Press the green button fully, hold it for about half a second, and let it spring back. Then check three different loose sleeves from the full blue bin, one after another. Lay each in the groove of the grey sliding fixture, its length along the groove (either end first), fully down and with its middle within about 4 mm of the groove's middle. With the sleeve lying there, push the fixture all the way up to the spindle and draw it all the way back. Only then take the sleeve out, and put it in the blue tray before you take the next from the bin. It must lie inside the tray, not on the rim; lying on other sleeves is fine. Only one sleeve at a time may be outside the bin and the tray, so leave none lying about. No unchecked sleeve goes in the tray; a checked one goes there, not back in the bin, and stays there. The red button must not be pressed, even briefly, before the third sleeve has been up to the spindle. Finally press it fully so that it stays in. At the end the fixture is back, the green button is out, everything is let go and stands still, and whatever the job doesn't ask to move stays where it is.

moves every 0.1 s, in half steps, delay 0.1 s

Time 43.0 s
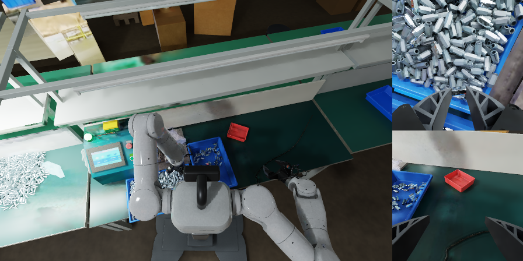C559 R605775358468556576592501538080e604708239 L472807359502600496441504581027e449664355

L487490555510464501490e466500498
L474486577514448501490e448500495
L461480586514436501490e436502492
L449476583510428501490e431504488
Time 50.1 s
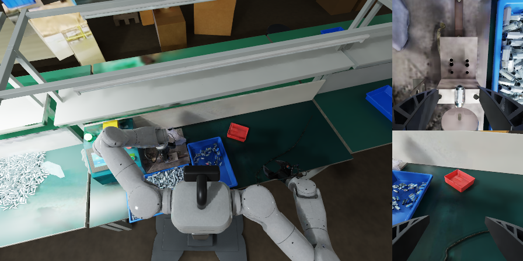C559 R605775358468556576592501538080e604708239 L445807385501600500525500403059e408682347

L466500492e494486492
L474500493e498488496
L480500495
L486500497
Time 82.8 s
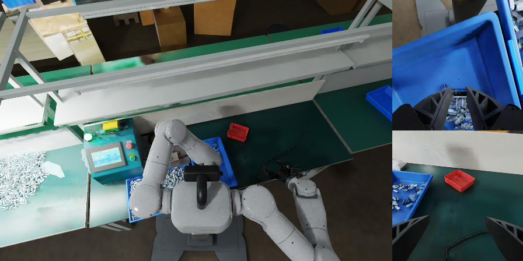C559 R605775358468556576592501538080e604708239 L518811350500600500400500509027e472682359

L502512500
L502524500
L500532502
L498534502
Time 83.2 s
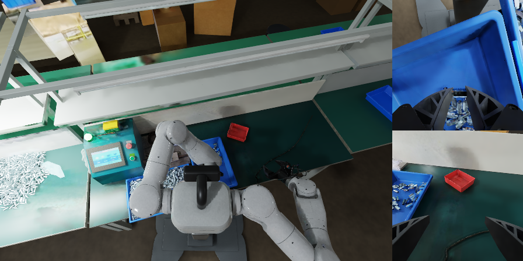C559 R605775358468556576592501538080e604708239 L518815350500600500400500509027e472684359

L498522500
L498522500
L498526502
L498532502
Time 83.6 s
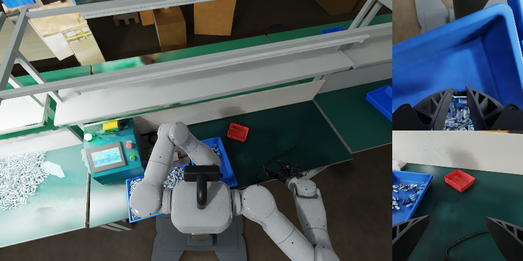C559 R605775358468556576592501538080e604708239 L518820350500600500400500509026e474688360

L498532502
L498522502
L498516502e512506497
L500514502e514504495
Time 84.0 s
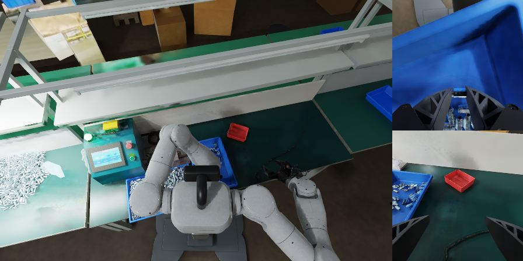C559 R605775358468556576592501538080e604708239 L518824350500600500400500509026e475691360

L498510502500500500514
L498506502500500500510
L498492504500500500508
L498478504
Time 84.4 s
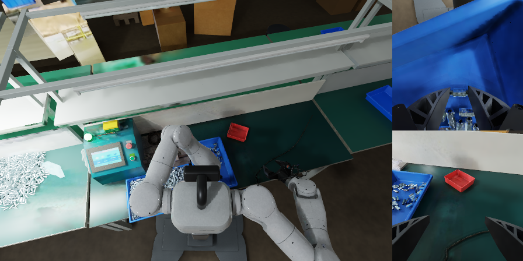C559 R605775358468556576592501538080e604708239 L518825349500600500400500510035e476691359

L500468504
L500466506
L500468506
L500468506
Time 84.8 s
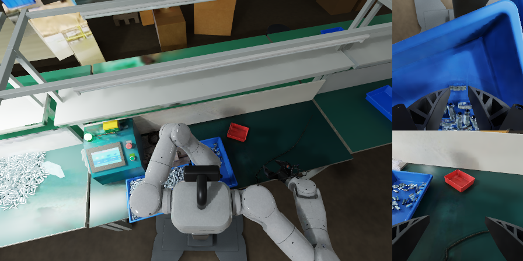C559 R605775358468556576592501538080e604708239 L518819349500600500400500509035e475687359

L500478506
L500476506
L500472504
L502468504
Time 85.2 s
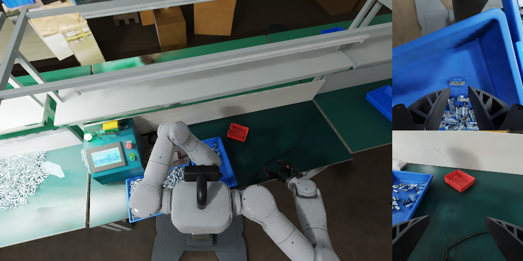C559 R605775358468556576592501538080e604708239 L518815349500600500400500509035e473683359

L500468506
L500466506
L500466506
L500478506
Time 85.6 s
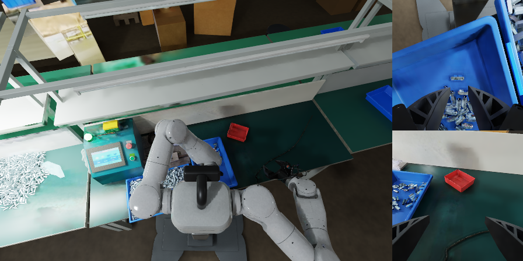C559 R605775358468556576592501538080e604708239 L518809349500600500400500509035e472679358

L500490506
L500496504
hold
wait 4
L492500506500498502500e500496498
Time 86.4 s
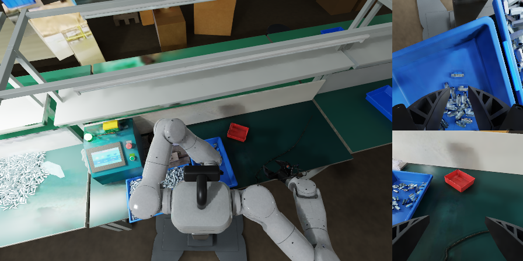C559 R605775358468556576592501538080e604708239 L518807350500600500400500509035e471677358

L465498524502492506500e494486498
L427496552507484510500e484470493
L390488576509476515500e473456490
L361474590511466517500e465442484
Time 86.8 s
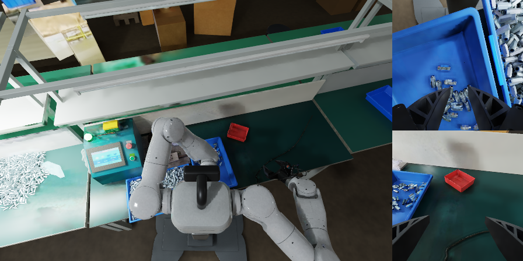C559 R605775358468556576592501538080e604708239 L506806357494600502400494499035e468671356

L336458603515456515500e457430476
L318442604519448513500e452422465
L304424597521440511500e446418455
L301408581524432507500e443416445
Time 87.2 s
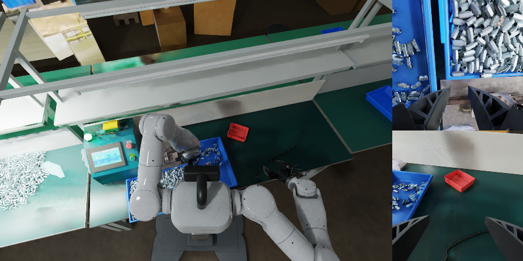C559 R605775358468556576592501538080e604708239 L471796376483598508408487463035e459658350

L306398565526428499500e440416432
L315394546529424492500e438420422
L326394528533422488500e437428414
L345400509535424482500e437438408
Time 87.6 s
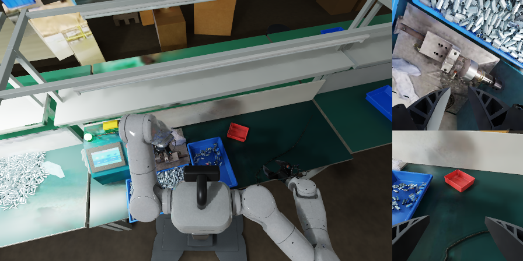C559 R605775358468556576592501538080e604708239 L434777385481597517440502420035e447643336

L366410494535426478500e439448404
L383420483535430476500e443458405
L403434478534436474500e449470409
L419448475532442474500e455480417
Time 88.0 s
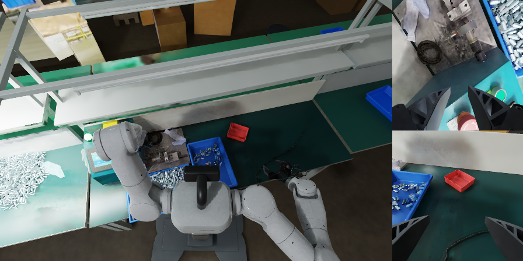C559 R605775358468556576592501538080e604708239 L411761382486594531487529405035e436634319

L435460476527450476500e460488428
L451470477523460481500e467492440
L467480484517470487500e477496455
L481490489511482491500e486498473
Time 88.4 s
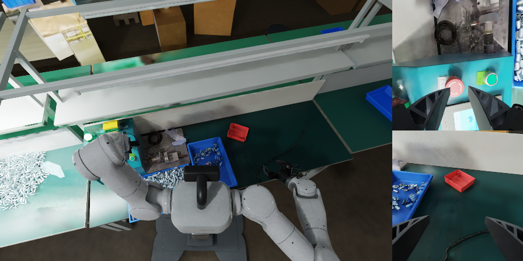C559 R605775358468556576592501538080e604708239 L401755378488590542519544412035e430632308

L490496495504494496500e495500490
L494498498
hold
L496500500
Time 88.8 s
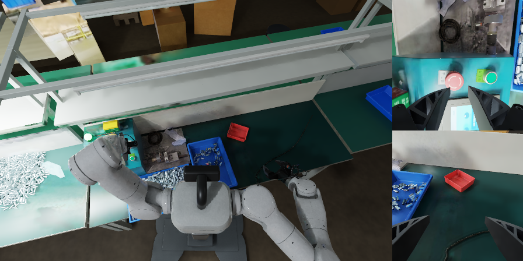C559 R605775358468556576592501538080e604708239 L400755378489589544522545414035e428632305

L496500500
L496500500
L496500500
L496500500
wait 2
L496508504500500500483
L495514510500500500483
L497520512500500500471
L501520514500500500480
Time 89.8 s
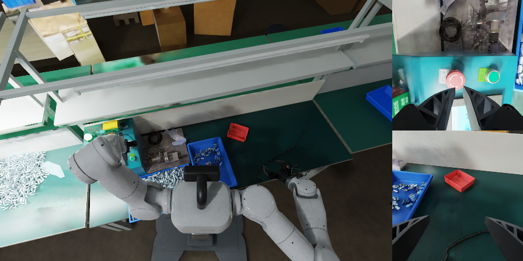C559 R605775358468556576592501538080e604708239 L399756379488589544522546414009e427633307

L501518512498500500492
L501516512
L501514510
L502514508
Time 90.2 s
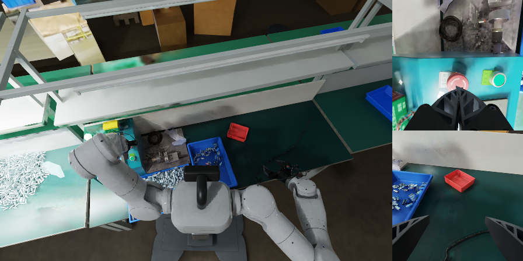C559 R605775358468556576592501538080e604708239 L399759381488589543522545413000e425635311

L502512508
L502510508
L502510508
L500510506
